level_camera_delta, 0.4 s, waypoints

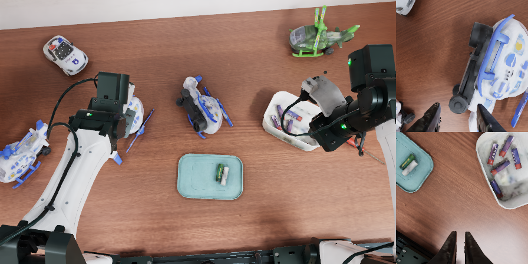R 243 647 222, -21 97 13, 81 10 58, 6. L -223 753 305, -29 84 45, 90 40 -18, 27. Camera 900, 0 95 32, 100 0 0

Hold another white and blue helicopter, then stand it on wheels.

R500500500500500500499 L524499513488525507501
